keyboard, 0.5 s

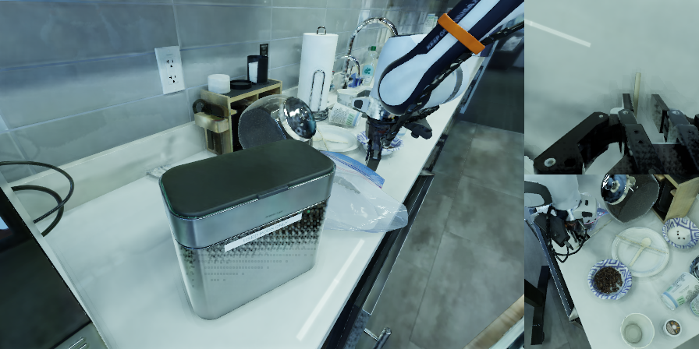R 307 384 604, 2 100 1, -35 1 -94, 26. Camera 405, 1 55 84, 100 -2 0

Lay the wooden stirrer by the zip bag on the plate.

> f4 s1 x1
